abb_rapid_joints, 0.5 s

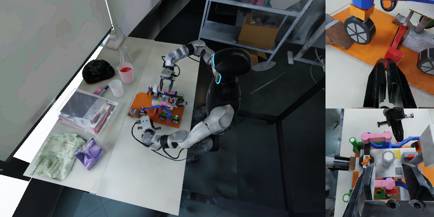R joints -78 -70 55 -13 63 42 51, 285 -41 169, 8 75 -66, 99 -12 -1, 36. L joints -63 44 -82 55 -77 -11 -70, 351 83 35, 15 -90 -41, -94 -26 22, 0. Camera 200 532 902, 9 -53 -85, -99 -16 0
T_ROB_R: MoveAbsJ [-78.4,-69.6,54.5,-12.7,62.9,42.4,51.2], vmax, fine, tool0;
T_ROB_R: g_MoveTo 36.2;
T_ROB_L: MoveAbsJ [-63.1,43.8,-81.5,54.8,-76.9,-11.2,-69.6], vmax, fine, tool0;
T_ROB_L: g_MoveTo 0.0;

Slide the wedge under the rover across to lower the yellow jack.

T_ROB_R: g_MoveTo 36.9;
T_ROB_L: MoveAbsJ [-60.3,37.5,-79.0,59.3,-79.2,-15.8,-72.8], vmax, fine, tool0;
